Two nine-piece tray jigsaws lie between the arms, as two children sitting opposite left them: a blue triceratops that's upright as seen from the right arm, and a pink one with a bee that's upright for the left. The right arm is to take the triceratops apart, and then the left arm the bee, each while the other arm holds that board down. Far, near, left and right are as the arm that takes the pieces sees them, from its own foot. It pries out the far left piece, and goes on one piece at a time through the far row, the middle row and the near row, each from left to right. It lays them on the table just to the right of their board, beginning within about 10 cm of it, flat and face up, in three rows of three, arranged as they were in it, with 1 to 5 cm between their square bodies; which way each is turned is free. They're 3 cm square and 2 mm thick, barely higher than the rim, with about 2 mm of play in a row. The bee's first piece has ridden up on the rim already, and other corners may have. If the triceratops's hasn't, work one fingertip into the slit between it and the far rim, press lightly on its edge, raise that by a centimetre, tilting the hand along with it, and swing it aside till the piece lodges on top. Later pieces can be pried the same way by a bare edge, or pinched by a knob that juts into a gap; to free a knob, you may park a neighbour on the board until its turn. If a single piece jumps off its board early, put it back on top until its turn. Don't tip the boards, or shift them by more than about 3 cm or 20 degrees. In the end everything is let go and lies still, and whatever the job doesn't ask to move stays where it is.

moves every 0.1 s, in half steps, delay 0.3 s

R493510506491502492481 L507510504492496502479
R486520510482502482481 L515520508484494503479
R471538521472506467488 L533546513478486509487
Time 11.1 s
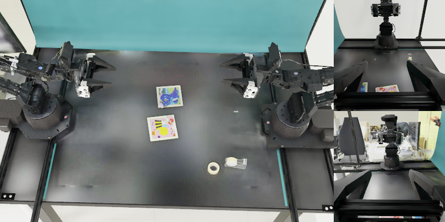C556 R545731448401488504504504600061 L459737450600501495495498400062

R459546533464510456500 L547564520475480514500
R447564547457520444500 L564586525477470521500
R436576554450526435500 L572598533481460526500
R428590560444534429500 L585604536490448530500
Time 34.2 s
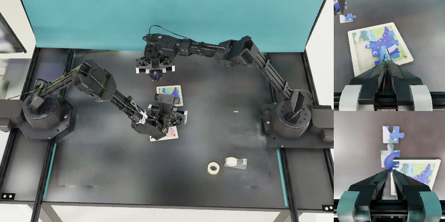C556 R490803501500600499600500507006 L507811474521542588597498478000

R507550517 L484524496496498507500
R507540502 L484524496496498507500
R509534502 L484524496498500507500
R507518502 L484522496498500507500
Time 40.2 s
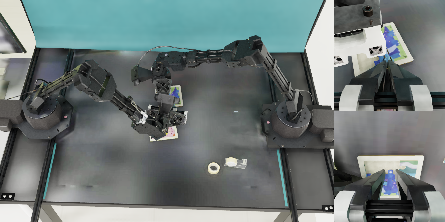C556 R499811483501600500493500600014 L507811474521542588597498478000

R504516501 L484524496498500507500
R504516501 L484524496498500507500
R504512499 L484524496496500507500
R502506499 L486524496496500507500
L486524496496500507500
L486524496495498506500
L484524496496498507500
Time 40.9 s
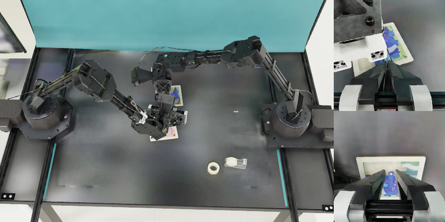C556 R499813483502600499493501600014 L507811474521542588597498478000

L484524496496500507500
R502500501 L484524496498500507500
R504498505 L484524496496498507500
R504500505499498498500 L486524496496500507500
R504502505 L486522496497500505500
R504502505499500498486 L484524496496498507500
R502502506499500498486 L484524496496500507500
R502502501499498498495 L484524496498500507500
R501502502500498500494 L484524496496500507500
R501500502500498500494 L486524496496500507500
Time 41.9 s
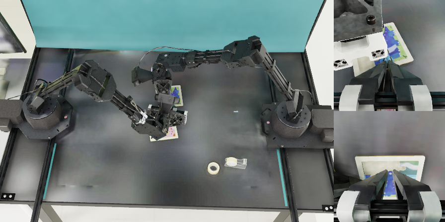C556 R499813484502600499493501600007 L507811474521542588597498478000

R501498502 L486524496496500507500
R499494502502500501494 L486524496495498506500
R497490503 L484524496496498507500
R497488503 L484524496496500507500
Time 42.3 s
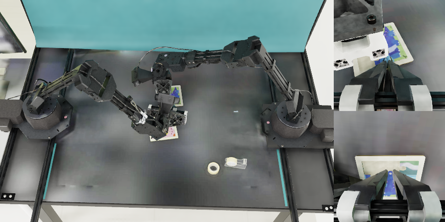C556 R499813484503600499492501600007 L507811474521542588597498478000

R495480504501500504494 L484524496498500507500
R493474504502500506494 L484524496496500507500
R493474504502500506494 L486524496496500507500
R495476504504500505494 L486524496496500507500
R495476504504502505494 L486524496495498506500
R493476504502500506494 L484524496496498507500
R493476504 L484524496496500507500
R495476504 L484524496496498507500
R495478504 L484524496496498507500
R497484503 L484524496496498507500
R499494502 L484522496496500507500
L484524496496498507500
L484524496496498507500
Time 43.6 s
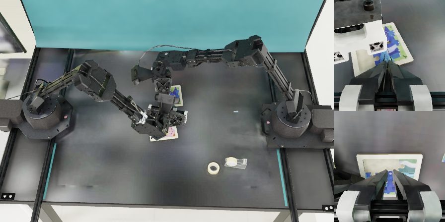C556 R499810484501600500492500600007 L507811474521542588597498477000

L484524496496498507500
L484524496496498507500
R521488502499500498494 L484524496496498507500
R542476502498500494494 L484524496496498507500
R553490503 L484522496495498506500
R557512502 L484524496496498507500
R542528500 L484524496496500507500
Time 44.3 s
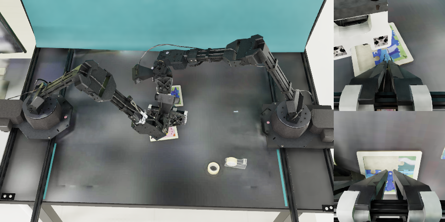C556 R501809484501600500492501600007 L507811474521542588597498477000

R524528497 L484524496496498507500
R512524497 L484524496496498507500
R505518494 L484524496496498507500
R501512498 L484524496496498507500
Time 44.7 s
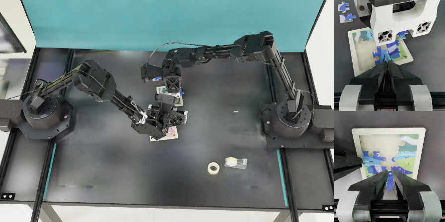C556 R509810485502600499493501600007 L507811474521542588597498477000

R503510497 L484524496496498507500
R503508497 L484524496496498507500
R501508498 L484524496498500507500
R501508498 L484524496496498507500
